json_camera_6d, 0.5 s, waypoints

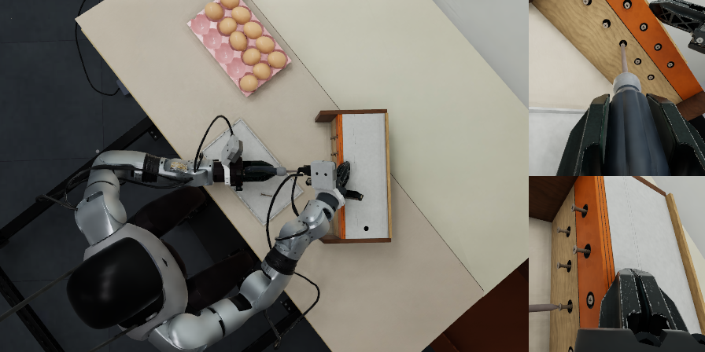R 182 -23 1093, 46 -72 53, 82 11 -56, 0. L 11 -12 1151, 100 -2 7, 7 62 -78, 26. Camera 1221, 0 -4 -100
{"right": {"position": [0.182, -0.023, 1.093], "rotation": [-0.347, -0.691, -0.635, 0.819, 0.107, -0.564], "gripper": 0.000}, "left": {"position": [0.011, -0.012, 1.151], "rotation": [0.027, -0.786, -0.617, 0.070, 0.617, -0.784], "gripper": 0.026}}

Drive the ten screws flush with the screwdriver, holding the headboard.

{"right": {"position": [0.177, -0.018, 1.109], "rotation": [-0.317, -0.716, -0.622, 0.843, 0.088, -0.531], "gripper": 0.000}, "left": {"position": [0.014, -0.013, 1.151], "rotation": [0.050, -0.011, -0.999, 0.023, 1.000, -0.010], "gripper": 0.000}}
